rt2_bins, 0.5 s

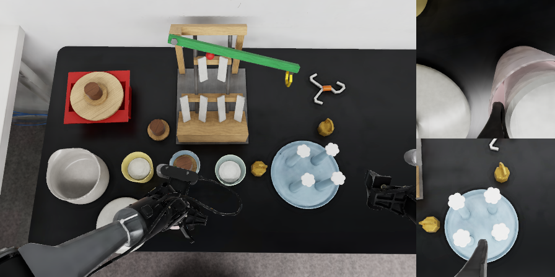R 227 -323 329, 55 -7 -83, -13 -99 0, 82. L 197 65 97, 0 0 -100, -28 -96 0, 59. Camera 149 -6 859, 28 -1 -96, -2 -100 0

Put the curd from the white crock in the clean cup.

0 128 128 128 128 128 128 45 128 128 128 128 128 128 71
